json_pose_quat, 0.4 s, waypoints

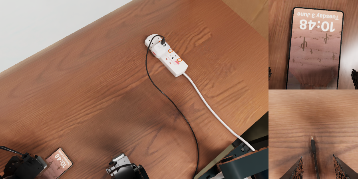R 206 8 53, 70 -3 -71, -2 -100 2, 38. L 342 227 43, 7 -43 -90, -99 -16 0, 102. Camera 151 -1 781, 31 -23 -92, -59 -80 0
{"right": {"position": [0.206, 0.008, 0.053], "rotation": [0.013, 0.926, -0.007, 0.378], "gripper": 0.038}, "left": {"position": [0.342, 0.227, 0.043], "rotation": [0.145, 0.742, -0.631, 0.171], "gripper": 0.102}}

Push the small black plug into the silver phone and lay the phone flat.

{"right": {"position": [0.217, 0.009, 0.032], "rotation": [-0.002, 0.925, 0.028, 0.378], "gripper": 0.037}, "left": {"position": [0.339, 0.215, 0.030], "rotation": [0.248, 0.699, -0.613, 0.271], "gripper": 0.103}}
